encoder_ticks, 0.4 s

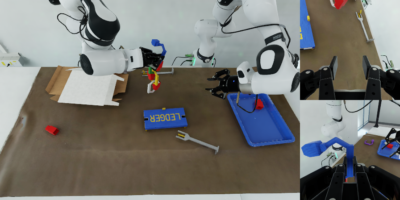R joints -17 14 42 -97 59 92 -104, 432 26 345, -53 77 -35, 84 54 -7, 14. L joints -9 13 8 -98 -36 74 98, 478 273 212, -51 -57 -64, -85 23 48, 47. Camera 1041 -46 876, -58 3 -82, 2 100 2
1856,2207,2527,945,2715,3091,860,14,1941,2200,2138,938,1634,2890,3165,47

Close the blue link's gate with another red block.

1834,2054,2509,826,2747,3173,951,0,1945,2138,2169,859,1711,2969,3045,48
